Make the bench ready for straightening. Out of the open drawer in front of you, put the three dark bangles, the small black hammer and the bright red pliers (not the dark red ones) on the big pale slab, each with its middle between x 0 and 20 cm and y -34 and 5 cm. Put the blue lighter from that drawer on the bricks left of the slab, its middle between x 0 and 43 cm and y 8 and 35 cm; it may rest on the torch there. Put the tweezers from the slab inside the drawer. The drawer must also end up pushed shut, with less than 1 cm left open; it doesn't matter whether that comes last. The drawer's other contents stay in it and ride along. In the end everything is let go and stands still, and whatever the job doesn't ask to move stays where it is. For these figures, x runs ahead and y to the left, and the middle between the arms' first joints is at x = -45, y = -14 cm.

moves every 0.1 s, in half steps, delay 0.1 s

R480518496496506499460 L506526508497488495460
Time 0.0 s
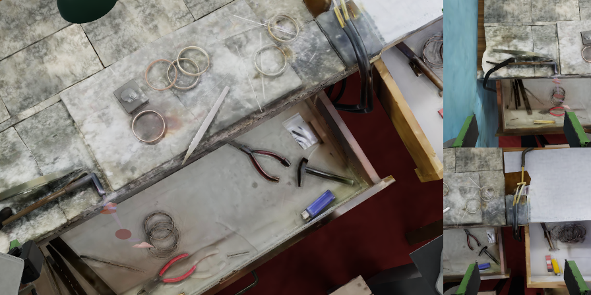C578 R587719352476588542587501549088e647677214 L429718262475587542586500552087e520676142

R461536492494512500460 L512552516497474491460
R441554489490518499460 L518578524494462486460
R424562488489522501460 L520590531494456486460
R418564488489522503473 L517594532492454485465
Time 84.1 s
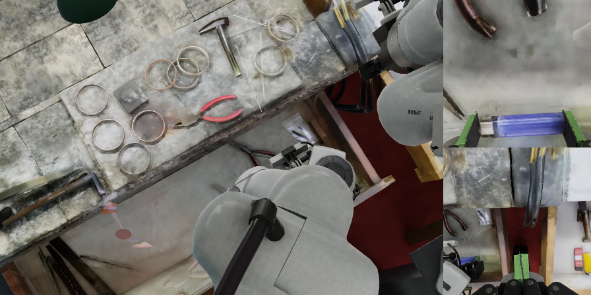C578 R570796353491598515587500549000e612649275 L547868301499600499584502554084e519703261

R475536484 L428420476496500499490
R475536486 L426418474
R472536488 L426418474495502496490
R469540486 L423412473495504496490
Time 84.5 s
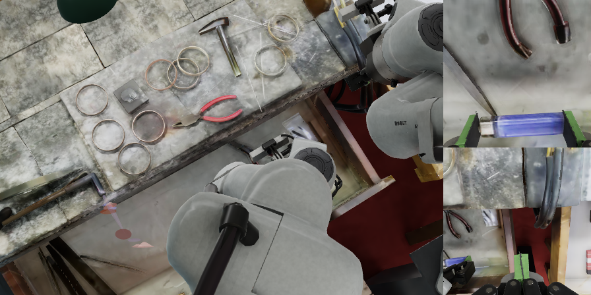C578 R567801351491599515587501549000e609650281 L537861303498600499583502555084e513696261

R476532489 L440424472495504496490
R476536489 L440420472495504496490
R476538491 L440418470495504496490
R474542490 L434414470495504496490
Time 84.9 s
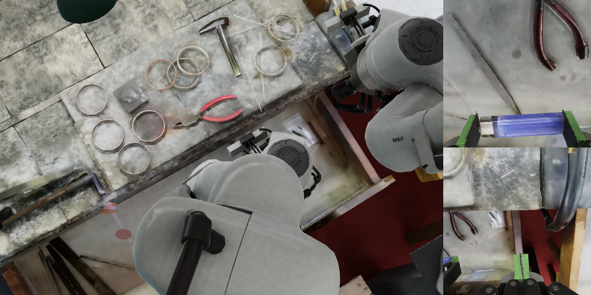C578 R561806348491599515587501549000e605652287 L527854303498600498583503556083e505689260

R483534495 L448426470497504497490
R480536490 L444422471497504495490
R477536487499498498500 L440420472497506495490
R472540481 L433416472495506494490
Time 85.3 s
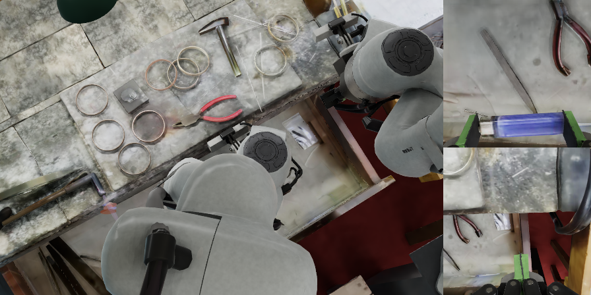C578 R557812346491599514587501549000e601655294 L517846304499600497583503556083e497681256

R479530485 L446426471497506497490
R479532481 L443424473497504497490
R480532477 L442422472
R477534472 L437418473497506497490
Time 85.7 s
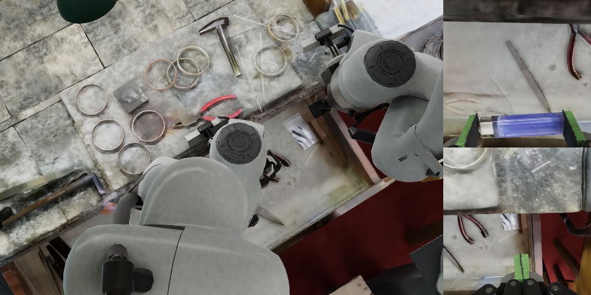C578 R553817342492599514587501549000e594658297 L507838304499600496583503556084e490675252

R484526476 L450428473499504496490
R483526472 L445426473
R484526468 L444424471
R484526462 L438422471497504497490
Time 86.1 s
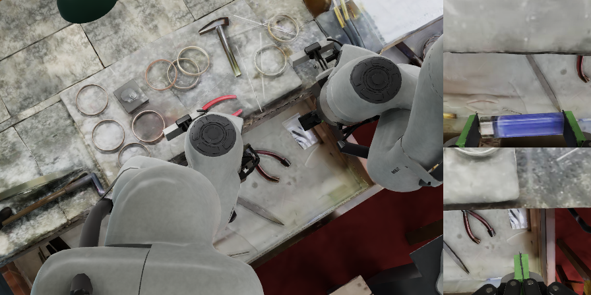C578 R549821338492599514587500549000e586661296 L497831305499600495583503555084e484670247

R482528449 L433416472
R481528438 L431414473
R487522446499502498500 L448426472
R492522435 L450430473
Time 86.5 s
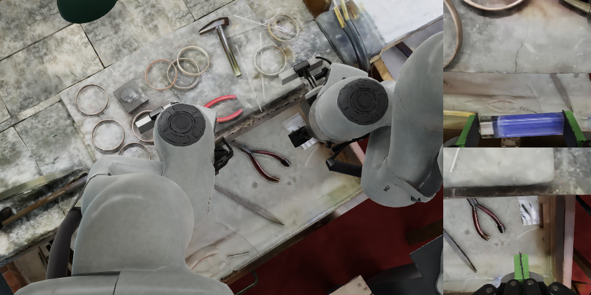C578 R544826330492599514586500550000e578663293 L485821306499600494583504555084e479665241

R496518428 L450432473500502494490
R495518417 L442436477498502493490
R496518407 L435438481497502495490
R498520403 L429446487
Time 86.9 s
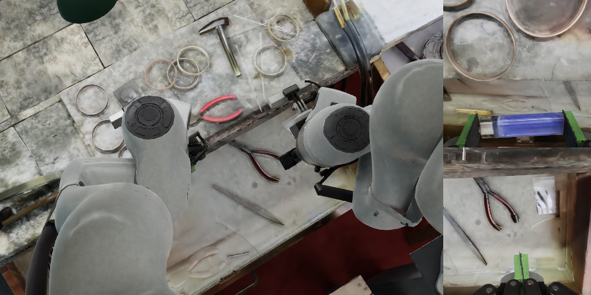C578 R541828321492599514586500550000e572666287 L477815305499600493583504555084e477662235

R499520406 L428452495
R500518408 L425464505500504494490
R500518408 L424472509500504494490
R499518406496502499500 L423484515500502494490
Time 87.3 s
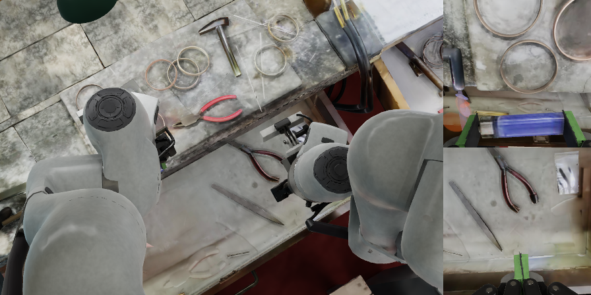C578 R537832306492599514586499550000e565668276 L462810306499600492584505554084e473660232

R498520403 L424494517500502494490
R497520405 L427506522500502494490
R494520408 L427516526498502493490
R492520408 L427520528498502491490
